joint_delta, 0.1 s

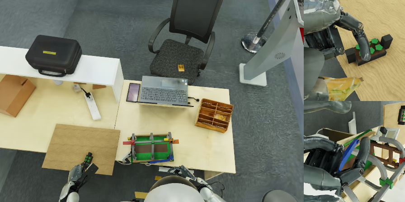R joints -6 -29 45 -98 1 -1 -21, 214 -60 167, -21 97 -15, 94 25 25, 38, tips 26 106 128, 18 150 137, 2 107 74, -19 110 78, -39 109 74. L joints 25 27 7 -107 -17 -1 11, 250 394 84, 25 -50 -83, -76 -63 15, 29, tips 55 -112 115, 58 -148 129, 28 -105 68, 7 -114 72, -12 -119 68. Camera 74 43 1320, 46 1 -89, 5 -100 1

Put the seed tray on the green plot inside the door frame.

R500500500500500500500502t500500500i500500500r500500500 L520456520492474557532499r500500500l500500500
